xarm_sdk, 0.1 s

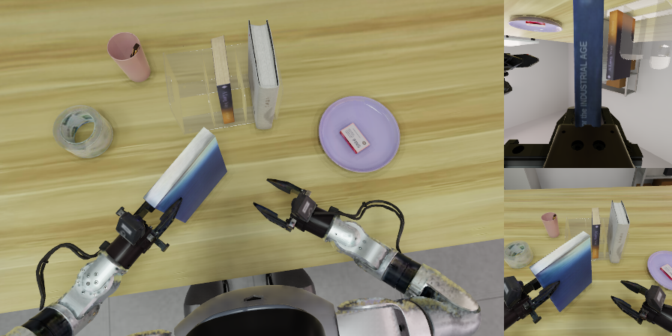R 220 -50 137, 60 80 -10, -80 60 0, 49. L 227 120 189, 70 -71 -8, 71 70 -3, 25. Camera 117 -4 764, 25 -4 -97, -14 -99 1
right.set_servo_cartesian([220.3, -50.4, 137.5, 177.6, 84.4, -129.3])
right.set_gripper_position(493)
left.set_servo_cartesian([227.3, 120.5, 188.5, -158.5, 84.8, 156.2])
left.set_gripper_position(253)

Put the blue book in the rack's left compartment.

right.set_servo_cartesian([220.4, -50.4, 137.3, 177.2, 84.4, -129.7])
right.set_gripper_position(509)
left.set_servo_cartesian([246.6, 108.4, 203.7, -148.4, 88.5, 179.4])
left.set_gripper_position(0)
